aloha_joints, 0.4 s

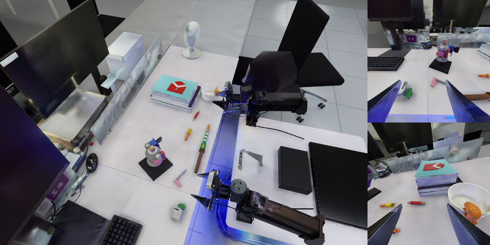R joints 11 2 1 -10 10 14, 241 -292 117, 98 -1 -22, -5 -98 -18, 88. L joints -8 0 5 -12 -6 0, 234 284 156, 98 -4 -17, -5 -100 0, 88. Camera 201 627 1023, 16 -60 -79, -97 -26 0
[-0.139, 0.000, 0.093, -0.206, -0.103, 0.009, 1.00, 0.191, 0.032, 0.021, -0.169, 0.179, 0.237, 1.00]

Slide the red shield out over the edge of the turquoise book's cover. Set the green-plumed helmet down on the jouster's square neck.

[0.043, 0.199, 0.194, -0.262, 0.072, 0.243, 1.00, 0.060, 0.596, 0.200, 0.101, 0.053, 0.178, 1.00]
